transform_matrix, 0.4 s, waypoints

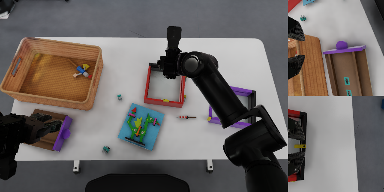R 636 -117 75, 51 -6 -86, -8 -100 2, 25. L 347 297 161, 47 -16 -87, 34 94 0, 31. Camera 146 -6 872, 39 -1 -92, 2 -100 2
right matrix: 0.855 -0.078 0.512 0.636 -0.054 -0.997 -0.060 -0.117 0.515 0.024 -0.857 0.075; gripper: 0.025
left matrix: -0.818 0.335 0.467 0.347 0.293 0.942 -0.164 0.297 -0.495 0.003 -0.869 0.161; gripper: 0.031

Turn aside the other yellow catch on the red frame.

right matrix: 0.865 -0.060 0.498 0.621 -0.052 -0.998 -0.030 -0.117 0.498 0.000 -0.867 0.096; gripper: 0.026
left matrix: -0.820 0.326 0.471 0.347 0.280 0.945 -0.167 0.298 -0.499 -0.005 -0.866 0.161
